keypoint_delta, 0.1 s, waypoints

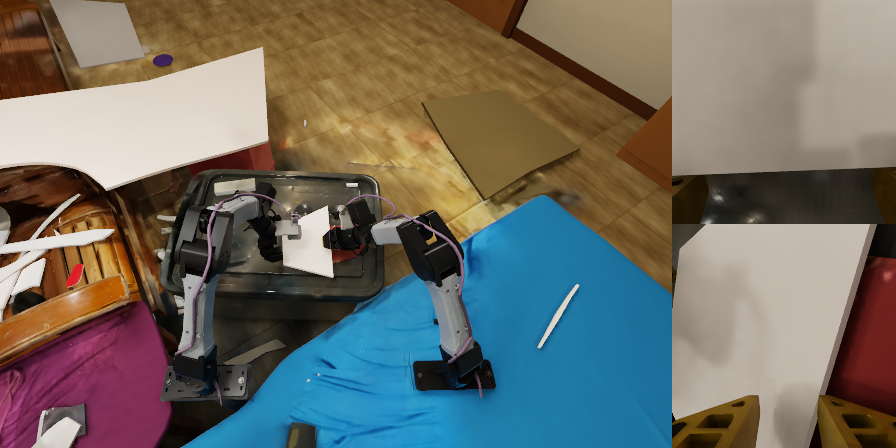R 2 985 579, -66 72 21, 74 59 31, 30. L -162 986 571, 27 96 1, 13 -3 -99, 85. Camera 1471, 2 83 55, 100 -2 0

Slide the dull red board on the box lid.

R477495501486478495470477501 L507514507518500510523486519
